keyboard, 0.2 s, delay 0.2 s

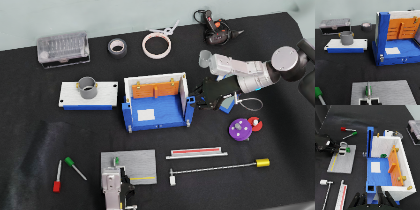R 93 939 439, -84 54 -9, -11 0 99, 18. L -117 1077 271, -5 50 86, 100 0 6, 16. Camera 1110, 0 91 41, 100 0 0

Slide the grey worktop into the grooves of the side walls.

R> x8 L> f4 w2
